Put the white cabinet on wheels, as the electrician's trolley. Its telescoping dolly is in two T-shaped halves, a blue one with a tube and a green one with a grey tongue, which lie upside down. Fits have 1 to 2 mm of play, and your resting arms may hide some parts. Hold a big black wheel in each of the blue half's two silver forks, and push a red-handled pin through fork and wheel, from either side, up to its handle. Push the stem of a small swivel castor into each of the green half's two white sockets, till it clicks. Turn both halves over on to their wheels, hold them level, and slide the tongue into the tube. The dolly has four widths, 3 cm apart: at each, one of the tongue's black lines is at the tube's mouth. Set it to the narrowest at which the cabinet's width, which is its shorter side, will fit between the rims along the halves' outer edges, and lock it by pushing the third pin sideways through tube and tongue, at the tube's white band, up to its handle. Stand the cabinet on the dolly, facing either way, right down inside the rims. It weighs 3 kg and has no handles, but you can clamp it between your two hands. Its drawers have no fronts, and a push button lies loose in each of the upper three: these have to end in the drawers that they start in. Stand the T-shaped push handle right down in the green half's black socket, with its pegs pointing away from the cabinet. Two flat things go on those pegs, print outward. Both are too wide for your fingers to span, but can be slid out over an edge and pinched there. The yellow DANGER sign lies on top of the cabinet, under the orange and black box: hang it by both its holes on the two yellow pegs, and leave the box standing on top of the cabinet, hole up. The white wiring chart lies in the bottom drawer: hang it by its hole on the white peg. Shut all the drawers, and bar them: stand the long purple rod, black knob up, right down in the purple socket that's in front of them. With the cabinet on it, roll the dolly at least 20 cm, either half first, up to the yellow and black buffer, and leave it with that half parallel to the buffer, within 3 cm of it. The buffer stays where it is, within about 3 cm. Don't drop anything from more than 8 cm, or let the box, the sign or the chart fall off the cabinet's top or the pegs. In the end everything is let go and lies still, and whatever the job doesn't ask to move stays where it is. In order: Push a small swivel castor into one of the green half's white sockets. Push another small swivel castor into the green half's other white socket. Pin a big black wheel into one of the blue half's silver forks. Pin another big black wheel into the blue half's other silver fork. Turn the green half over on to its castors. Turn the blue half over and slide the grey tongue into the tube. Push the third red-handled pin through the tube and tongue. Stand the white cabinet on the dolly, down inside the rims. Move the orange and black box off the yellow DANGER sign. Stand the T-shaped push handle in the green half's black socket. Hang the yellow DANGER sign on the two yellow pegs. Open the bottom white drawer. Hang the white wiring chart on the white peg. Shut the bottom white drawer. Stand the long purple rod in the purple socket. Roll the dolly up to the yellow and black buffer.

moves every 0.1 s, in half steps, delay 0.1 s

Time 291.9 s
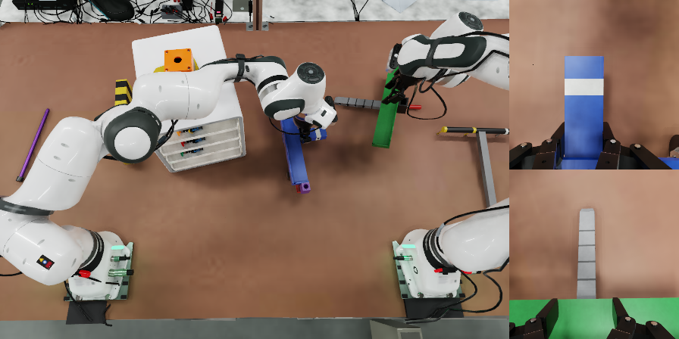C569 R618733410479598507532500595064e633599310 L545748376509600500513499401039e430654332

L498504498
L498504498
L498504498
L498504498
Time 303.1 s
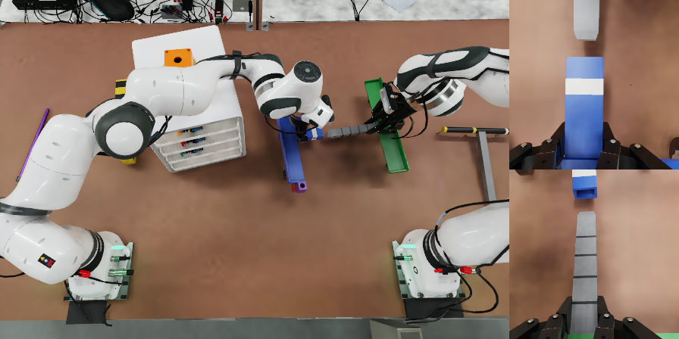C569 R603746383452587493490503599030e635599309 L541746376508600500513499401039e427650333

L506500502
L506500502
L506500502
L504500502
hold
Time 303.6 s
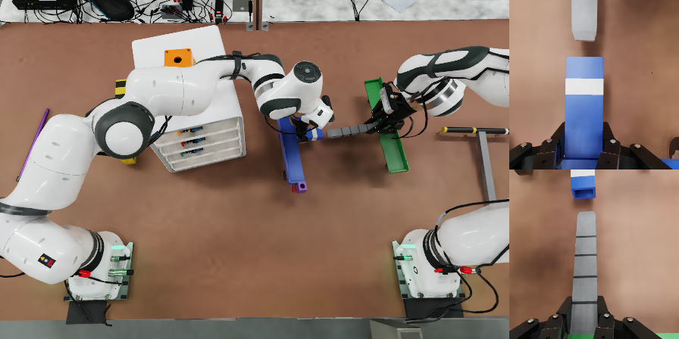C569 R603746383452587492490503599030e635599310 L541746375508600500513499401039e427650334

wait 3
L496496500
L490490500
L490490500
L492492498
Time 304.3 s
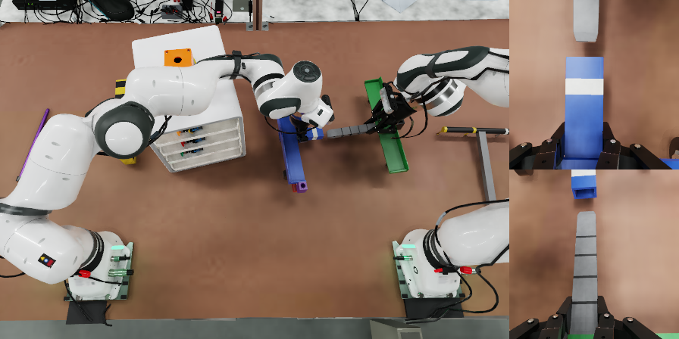C569 R603746383452587492490503599030e635599310 L542745376509600501513499401039e427650334

L492494496
L496496494
L496498492
L496498494
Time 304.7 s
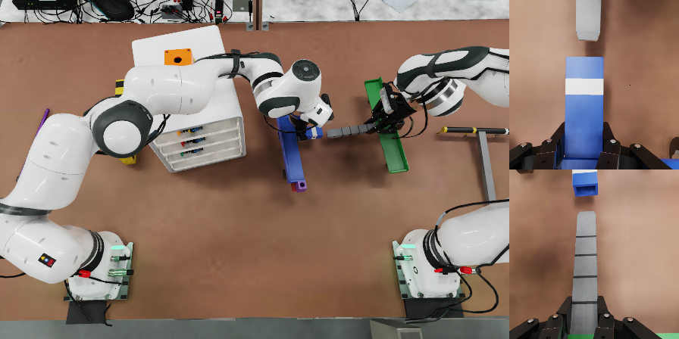C569 R603746383452587492490503599030e635599310 L541745376509600501513499401039e426649334

L496498496
L496498498
hold
hold
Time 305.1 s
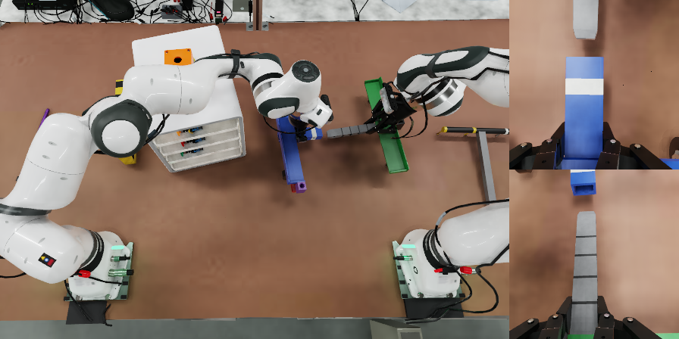C569 R603746383452587492490503599030e635599310 L540745375509600501513499401039e426648334

hold
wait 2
L496496500
L490490500
L490490500
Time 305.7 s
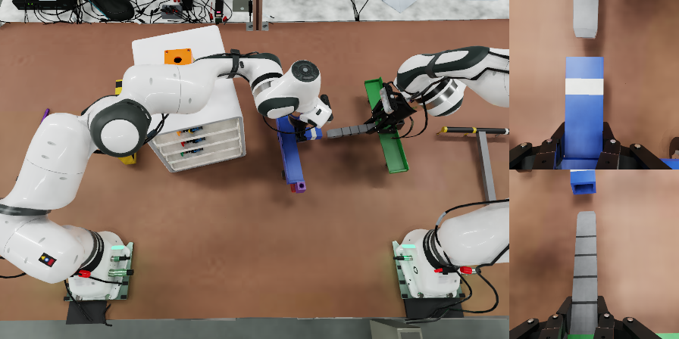C569 R603746383452587492490503599030e635599310 L540744375509600500513499401039e426648334

L492492500
L494496500
hold
hold
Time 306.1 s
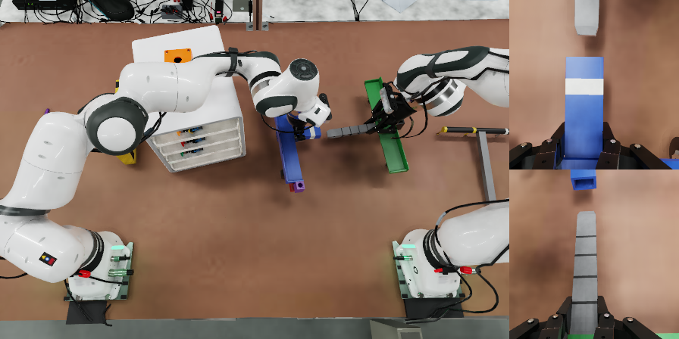C569 R603746383452587492490503599030e635599310 L539743375509600500513499401039e425646334

hold
hold
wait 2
R492498500500500508490
R482496498500500514490
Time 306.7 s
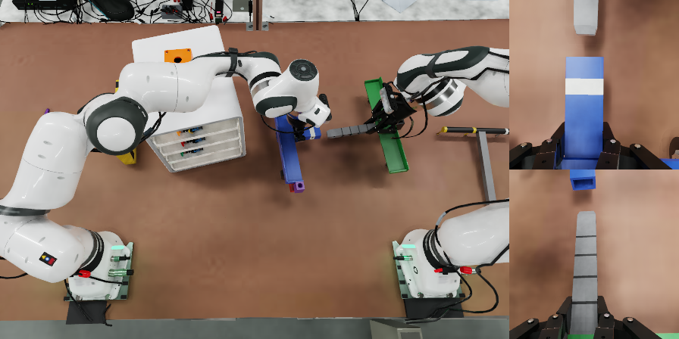C569 R603746383452587493490503599030e635599310 L539744375509600500513499401039e424646334

R484496498500500512490
R484498498500498512490
R480498498498498514490
R478498498498498514490
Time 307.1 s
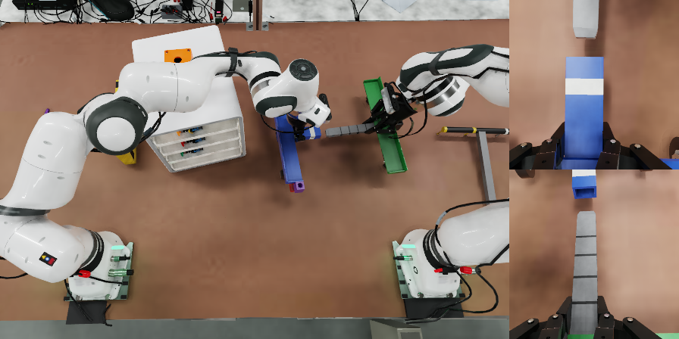C569 R601745383447584493489501599030e636599310 L539743375509600500513499401039e424646334

R478500500498498514490
R476500502498498514490
R476502502498498516490
R480504502498498512490
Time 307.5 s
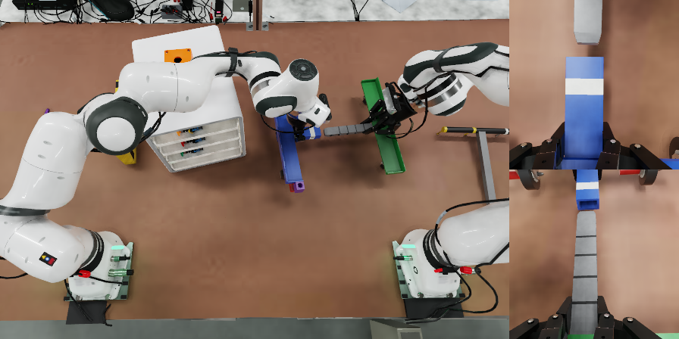C569 R598744382441580493488501599030e636599310 L539743375509600500513499401039e424646334

R486506504498500508490
R490508504
R490508502
R490508502
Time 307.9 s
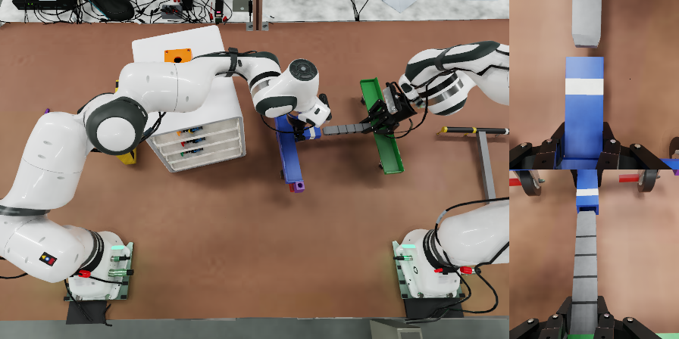C569 R597743383438578493488500599030e636599311 L539743375509600500513499401039e424646334

R490508502
R492508502
R496506502
R498506502
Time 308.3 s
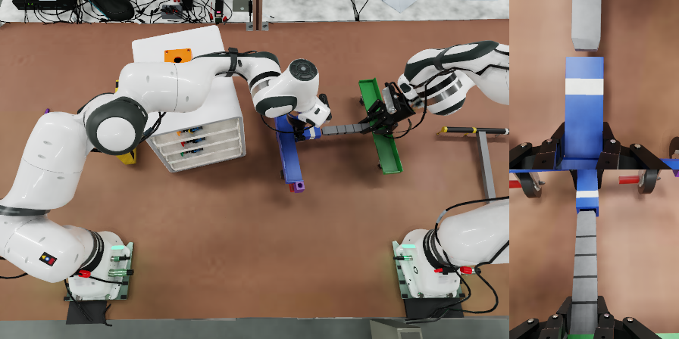C569 R596744383438578492488501599030e636600312 L539743375509600500513499401039e424646334

R500504502
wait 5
R496502500502498498490
R490504500
R490504500502498496490
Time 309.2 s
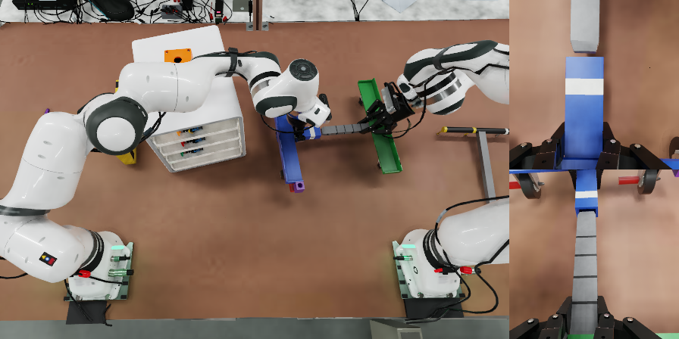C569 R596744383437577491488501599030e636600312 L539743375509600500513499401039e424646334

R488504502
R486504502
R486504502
R484502500
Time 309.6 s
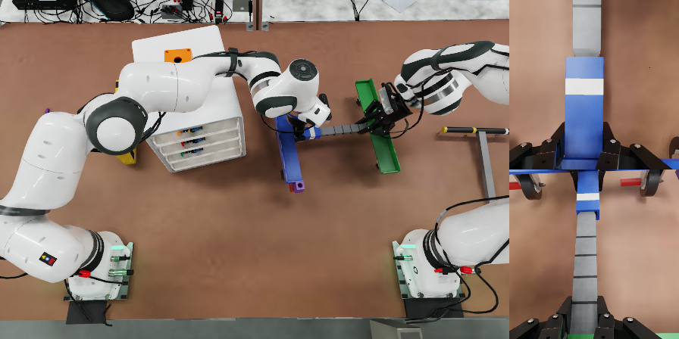C569 R594744382437577491487501599030e636600312 L539743375509600500513499401039e424646334

R482502500
R482502500
R482502500500500496490
R480502498500498496490
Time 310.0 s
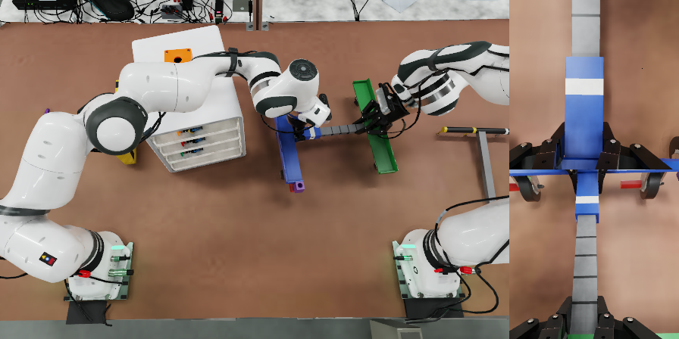C569 R591744382437578491487500599030e635600313 L539743375509600500513499401039e424646334

R482502498
R480502496
R480502496
R482502496
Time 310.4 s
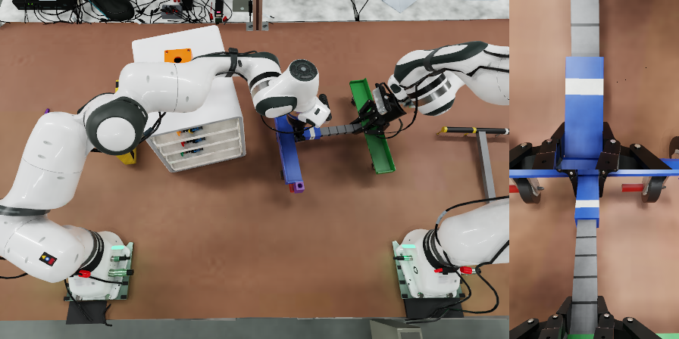C569 R589744382438578491485500599030e635600313 L539744375509600500513499401039e424646334

R480502496498504496490
R478500496498508496490
R476500494498508498490 L504498500
R476500492498508496490 L504498500
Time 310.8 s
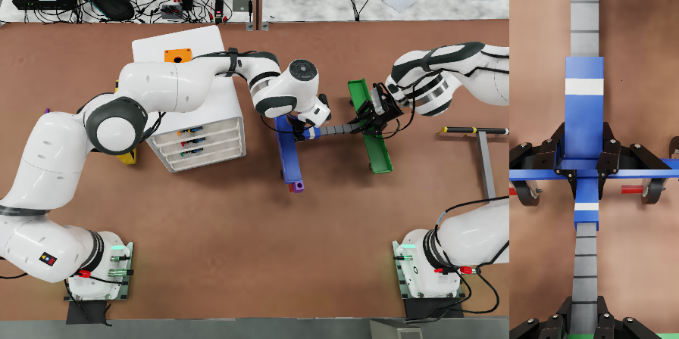C569 R587744382437578492486500599030e634600313 L539744375508600501513500401039e424646334

R480500492498506496490 L504500498
R484500492498506496490 L504500496
R486500492498502496490 L504500496
R484500492498498494490 L504500496
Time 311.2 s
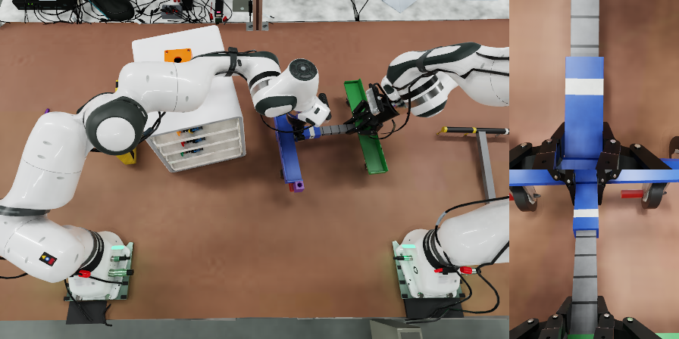C569 R583744382437577492487499599030e633600313 L539743376508600501513500401039e424646334

R486500492498496494490 L504500498
R484500492498496494490
R482500494
R484500494
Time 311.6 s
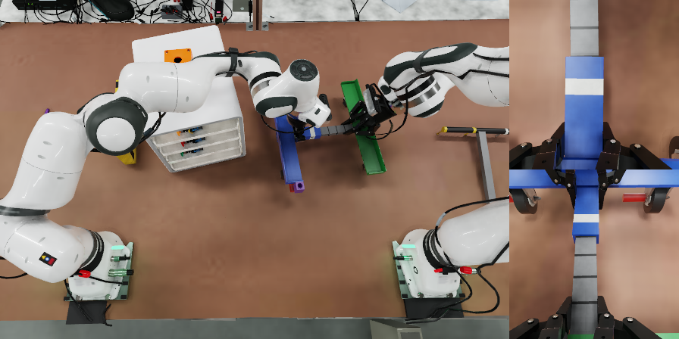C569 R581744382437577491485499599030e632600313 L539743375508600501513500401039e424646334

R480500494498504494490
R476500494498508496490
R474500494498508496490
R476500492498508496490
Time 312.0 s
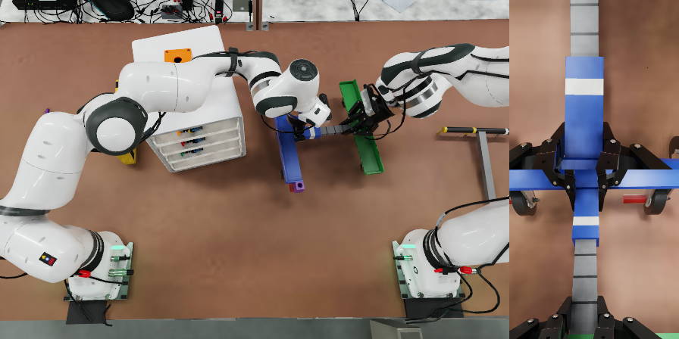C569 R579744381437577492486499599030e632600312 L539743375508600501513500401039e424646334

R482500492498506494490
R486500494498506494490 L500504498
R486500494498504496490 L500504498
R482500492498502496490
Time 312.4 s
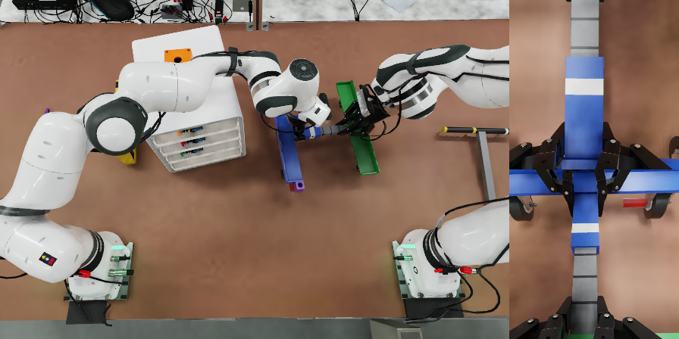C569 R576744381437578493487499599030e631600312 L539743376509600501513500401039e424646334

R482500492
R488500494
R492500496
R496500496
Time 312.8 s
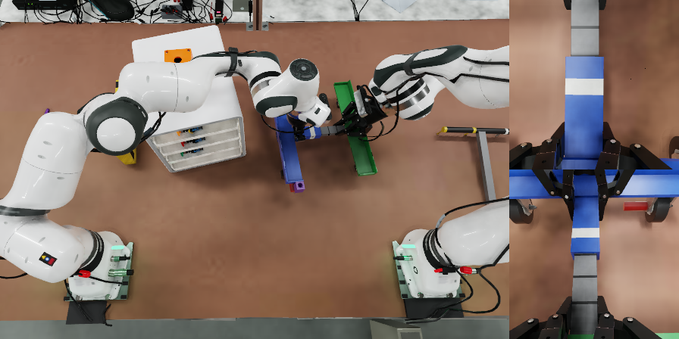C569 R574744380437578492486499599030e630600312 L539743375509600501513500401039e424646334

hold
hold
hold
hold
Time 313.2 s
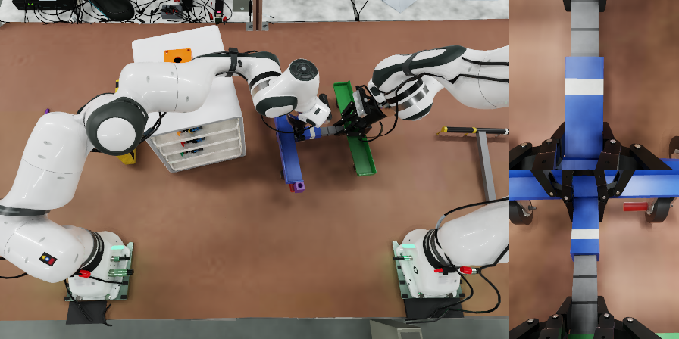C569 R573744380438578492487499599030e630600312 L539743375509600500513499401039e424646334

hold
R504498498
R506498498
R506498498 L502496500
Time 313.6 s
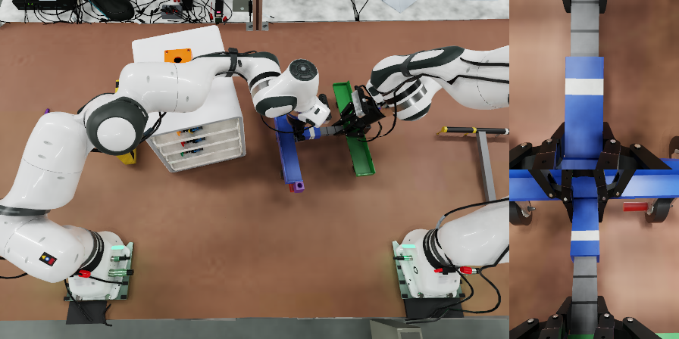C569 R573744380438578493488499599030e630600312 L539744375508600500513499401039e424646334

R506498498 L502496500
R510496500500496500490 L498496500
R514494500500494500490 L494496498
R512496500500494500490 L490496498
R510496500500494500490 L486494498
R508496500500500500490 L486496496
